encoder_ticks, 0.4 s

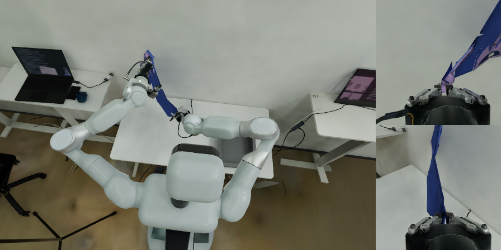R joints 50 67 -88 107 123 -19 41, 562 77 334, 64 35 -68, 62 -75 20, 12. L joints -48 -31 60 -108 40 23 53, 688 250 660, 99 3 -15, -14 66 -74, 10. Camera -128 -29 1466, 47 3 -88, 11 -99 2
2619,2814,1050,3270,3442,1832,2519,12,1501,1697,2735,824,2503,2309,2646,10

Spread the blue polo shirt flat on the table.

2689,2771,997,3246,3310,1723,2393,0,1524,1687,2680,893,2389,2292,2678,0
